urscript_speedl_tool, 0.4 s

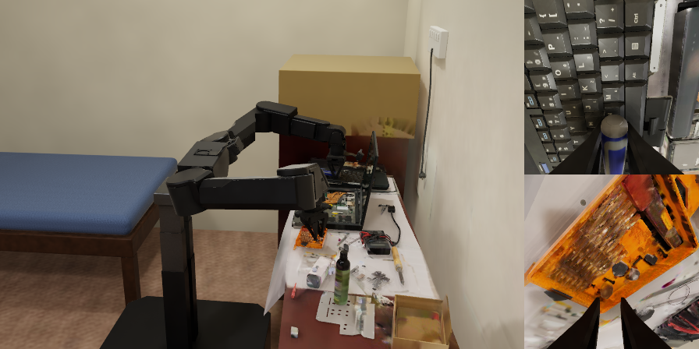R 176 771 1555, 21 98 -4, 82 -15 55, 20. L 298 753 2061, 0 100 0, -28 0 -96, 22. Base. Camera 807, 0 34 94, 100 0 0

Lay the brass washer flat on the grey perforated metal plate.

speedl(in_tool([0.004, -0.005, 0.022, 0.01, 0.01, -0.02]), a=5) # right
rq_move(202) # right
speedl(in_tool([0.000, 0.004, 0.004, -0.01, -0.01, 0.01]), a=5) # left
rq_move(255) # left
set_base([0.000, 0.000, 0.000])
